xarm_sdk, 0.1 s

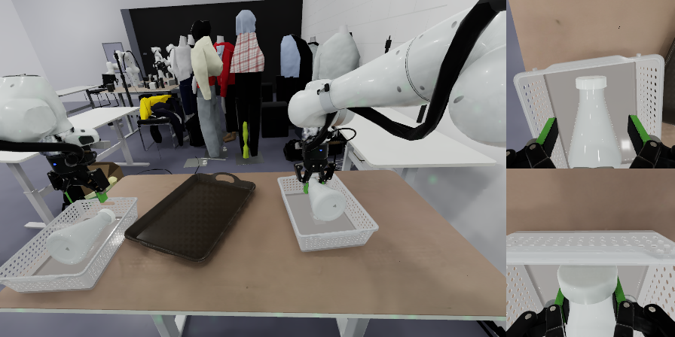R 624 -209 56, -20 2 -98, 17 -98 -5, 49. L 500 479 117, 2 0 -100, -5 -100 0, 88. Camera -15 -41 496, 88 5 -48, 3 -100 -5
right.set_servo_cartesian([624.2, -208.6, 56.2, -176.9, 11.4, 10.2])
right.set_gripper_position(469)
left.set_servo_cartesian([500.1, 479.0, 117.3, 179.9, -1.1, -2.8])
left.set_gripper_position(843)

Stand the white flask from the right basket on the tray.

right.set_servo_cartesian([610.8, -190.8, 96.3, -172.1, 4.4, 15.4])
right.set_gripper_position(89)
left.set_servo_cartesian([499.8, 478.8, 117.2, 179.9, -1.2, -2.9])
left.set_gripper_position(850)
